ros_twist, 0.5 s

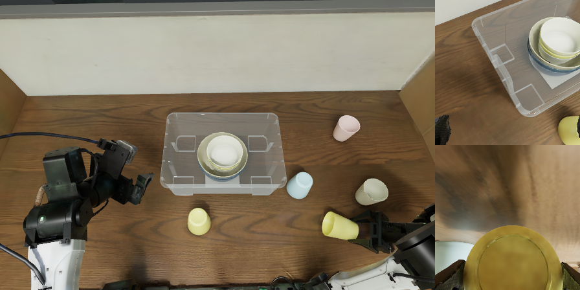R 173 -408 53, 22 65 -73, -95 31 -1, 61. L 290 214 287, 67 -38 -64, -49 -87 0, 92. Camera 21 20 883, 49 -2 -87, -3 -100 1

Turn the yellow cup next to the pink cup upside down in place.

right_twist: {linear: {x: -0.007, y: 0.013, z: 0.011}, angular: {x: 0.07, y: 0.03, z: 0.00}}
right_gripper: {position: 0.057}
left_twist: {linear: {x: 0.000, y: 0.000, z: 0.000}, angular: {x: 0.00, y: 0.00, z: 0.00}}
left_gripper: {position: 0.093}
